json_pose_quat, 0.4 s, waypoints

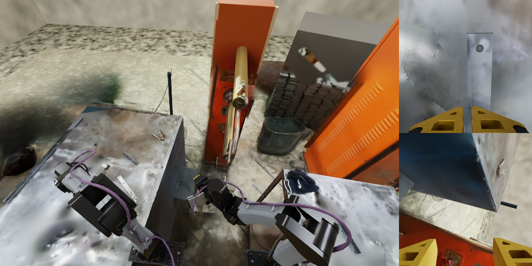R 262 93 86, 62 62 -47, 32 34 88, 40. L 176 531 67, 15 13 -98, 81 -58 5, 2. Camera -94 67 852, 65 4 -76, 9 -100 2
{"right": {"position": [0.262, 0.093, 0.086], "rotation": [0.200, 0.324, 0.795, 0.473], "gripper": 0.040}, "left": {"position": [0.176, 0.531, 0.067], "rotation": [0.024, -0.884, -0.457, -0.098], "gripper": 0.002}}

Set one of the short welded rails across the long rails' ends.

{"right": {"position": [0.265, 0.008, 0.071], "rotation": [0.215, 0.444, 0.781, 0.383]}, "left": {"position": [0.171, 0.534, 0.047], "rotation": [0.043, -0.896, -0.428, -0.108], "gripper": 0.000}}
